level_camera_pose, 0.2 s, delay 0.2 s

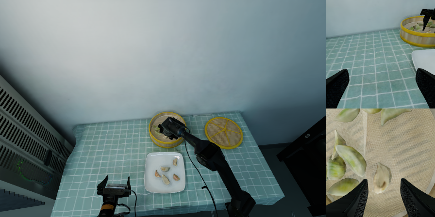R 8 886 541, -2 96 29, 81 18 -56, 47. L -245 801 237, 1 34 94, 100 9 -4, 99. Camera 953, -2 75 66, 100 3 0
R502722385498596529581518444047 L439700309501534594600509496099

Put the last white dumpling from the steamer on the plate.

R501726387500595530581518444046
